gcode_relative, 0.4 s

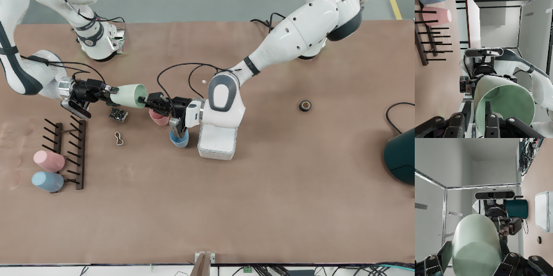R 442 -272 310, 23 96 17, 4 16 -99, 64. L 453 -204 292, -23 -97 -5, -1 -5 100, 19. Camera 873 34 1054, -35 -1 -94, 0 100 -2

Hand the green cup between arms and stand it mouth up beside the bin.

T1 G91 G1 X-0.2 Y0.5 Z1.2 A-0.2 B-0.1 C0.2 S25.3
T2 G91 G1 X-0.1 Y-0.1 Z-0.9 A0.2 B0.3 C0.2 S0.0
